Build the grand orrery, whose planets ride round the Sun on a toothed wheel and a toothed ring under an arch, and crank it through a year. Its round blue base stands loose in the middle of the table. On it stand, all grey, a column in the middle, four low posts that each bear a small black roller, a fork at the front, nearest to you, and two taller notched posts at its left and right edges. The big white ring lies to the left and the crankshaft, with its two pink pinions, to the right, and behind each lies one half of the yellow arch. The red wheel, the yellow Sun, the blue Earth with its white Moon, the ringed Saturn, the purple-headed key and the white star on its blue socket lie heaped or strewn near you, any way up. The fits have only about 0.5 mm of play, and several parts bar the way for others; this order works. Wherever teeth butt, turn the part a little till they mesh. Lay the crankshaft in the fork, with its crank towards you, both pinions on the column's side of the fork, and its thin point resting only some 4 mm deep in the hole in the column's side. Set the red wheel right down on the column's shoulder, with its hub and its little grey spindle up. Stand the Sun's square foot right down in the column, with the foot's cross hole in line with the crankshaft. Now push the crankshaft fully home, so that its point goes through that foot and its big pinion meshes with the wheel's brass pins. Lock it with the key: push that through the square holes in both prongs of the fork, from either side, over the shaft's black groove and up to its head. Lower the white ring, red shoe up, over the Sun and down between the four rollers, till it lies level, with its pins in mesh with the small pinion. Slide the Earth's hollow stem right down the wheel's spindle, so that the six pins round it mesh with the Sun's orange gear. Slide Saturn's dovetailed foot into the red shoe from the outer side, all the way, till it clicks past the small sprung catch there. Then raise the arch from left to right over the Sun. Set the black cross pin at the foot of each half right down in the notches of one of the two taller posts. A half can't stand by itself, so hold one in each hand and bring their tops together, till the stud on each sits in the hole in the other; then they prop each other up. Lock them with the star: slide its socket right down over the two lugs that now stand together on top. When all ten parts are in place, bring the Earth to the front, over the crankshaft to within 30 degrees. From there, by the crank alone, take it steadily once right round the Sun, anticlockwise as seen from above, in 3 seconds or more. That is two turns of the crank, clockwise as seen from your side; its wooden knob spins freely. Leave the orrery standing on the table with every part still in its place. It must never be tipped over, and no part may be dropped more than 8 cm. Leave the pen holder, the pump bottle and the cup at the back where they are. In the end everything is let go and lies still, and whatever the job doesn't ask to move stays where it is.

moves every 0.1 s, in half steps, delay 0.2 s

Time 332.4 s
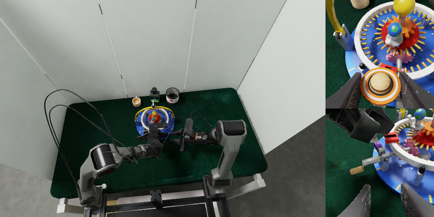C558 R514744350412543522525500597035 L483739360480564574598509519042

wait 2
R514498505505510488500
R527496513512520479500
R551486515520534466507
R569476513526544458507
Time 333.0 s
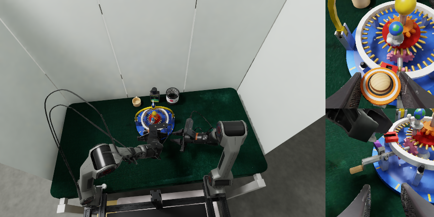C558 R516744350414545525527498596035 L483739359480564574598509519042

R583468515527552456508 L503494486492502499490
R593466514525556456506 L509486471486506499490
R605464515516562463508 L529494477469518487490
R613462516509566469506 L547504491456528473490
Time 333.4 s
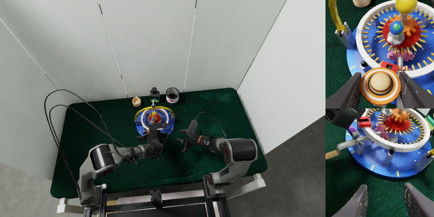C558 R527740352435557550547477586043 L483738358480565573598509519042

R615462514498570482508 L570512505454542459490
R611462511489570493507 L581512514459548452490
R603464511479570506508 L595510516475554447490
R595460514476570514505 L605508519488558442490
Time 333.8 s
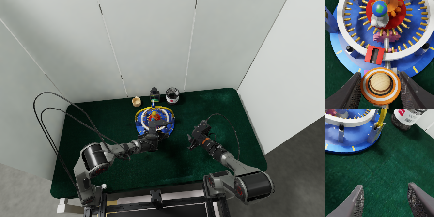C558 R545733354469562572569464562052 L488740355498582557600499505042

R585460513472568521500 L608506521510556445490
R579464510469564527500 L604512523527550451490
R570468507469556531500 L589512513532538461490
R540476504482534522500 L571504513535526475490
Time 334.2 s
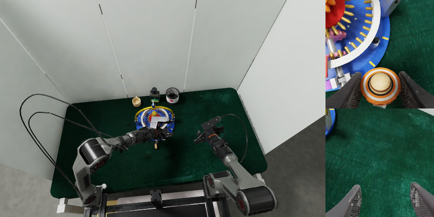C558 R561729355493572569591476534057 L503742357537581545593470477042

R514488503491514511500 L543498516531512487490
R524488504486520515500 L554500522547510489490
R530480501486526519500 L570506525565508495490
R528472497488530523500 L580508528578506502490
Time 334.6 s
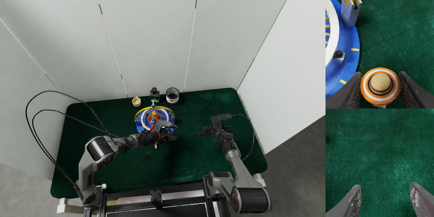C558 R567726356498578562598490516057 L514745358554569549584463459042

R513480495492518515500 L572504527583496513490
R504488498497508508500 L561494530583488517490
R500490502 L537504528563486513490
R499488506 L517518526541486508490
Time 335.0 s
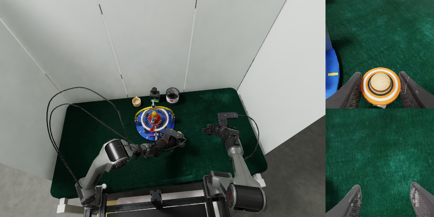C558 R572724355499582557600499503057 L526750359555549568582484445042

R499488506 L506512521524490502490
R499488506 L500498520514494499490
R500490504 L500484516510496497490
R500494502 L503480514510496497490
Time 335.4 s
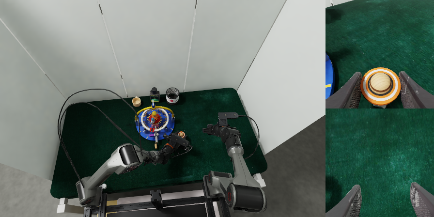C558 R572723355499583557600500502057 L530754361549539578585500447042

L503482514510496497490
L503482514510498497490
L501486510508498497490
L499494506
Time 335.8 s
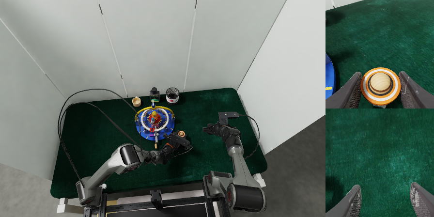C558 R572722355499582557600500502057 L530753362549536579585501447042

L500498504
hold
hold
hold
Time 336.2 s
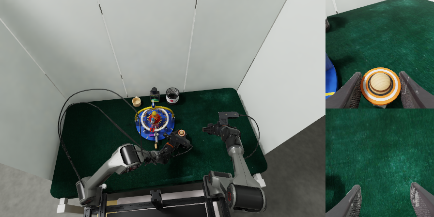C558 R572722355499582557600500502057 L530752363548534581586501448042

L498506504498500502490
L495512506496498502490
L496512504
L498514502
L498514502494500501490
L498514502
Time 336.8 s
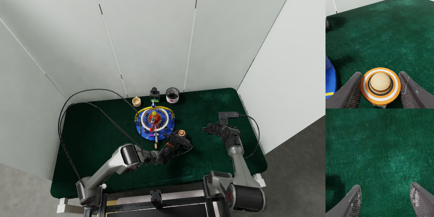C558 R572722355499582557600500502057 L530753363548534581586501448042

L496516502
L496516502
L498516500
L498512500
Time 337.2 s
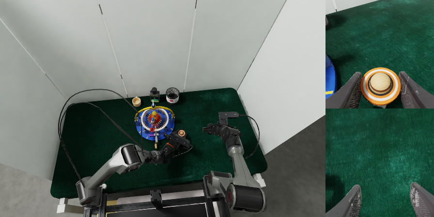C558 R572722355499582557600500502057 L530754363548535581586501448042

L500508500
L498508500
L498508500
L498508500
L498508500
L498508500
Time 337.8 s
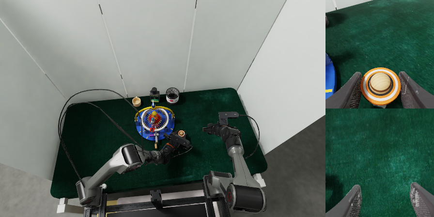C558 R572722355499582557600500502057 L530755363548535580586501448042

L498508500
L498506500
L498506498
L498506498
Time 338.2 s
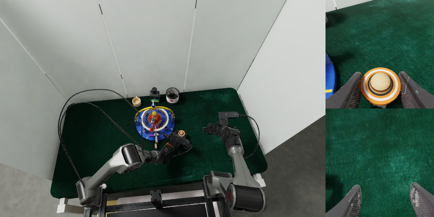C558 R572722355499582557600500502057 L530755363548535580586500448042

L498506498
L498506498
L498504498500500502523
L500502500500500502523
L490492479500500502514
L480476462
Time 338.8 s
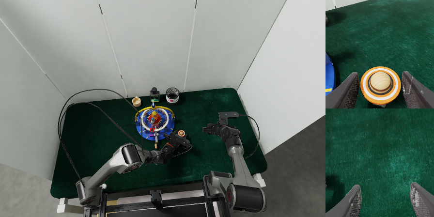C558 R572722355499582557600500502057 L530756363548536580585500448056

L467462452
L467450450507500495500
L445432470512510497500
L423420488518522500500
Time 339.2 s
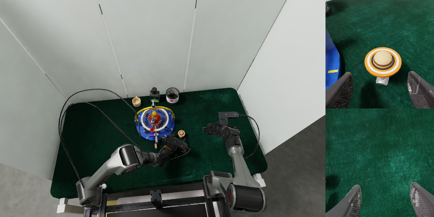C558 R572722355499582557600500502057 L525756357547541578585502448063

R474512499509500511500 L400410500520532500500
R448524499520502522500 L387404508520534498500
R419540490529502531500 L381412508519532496500
R401548484537500534500 L381420504515530493500
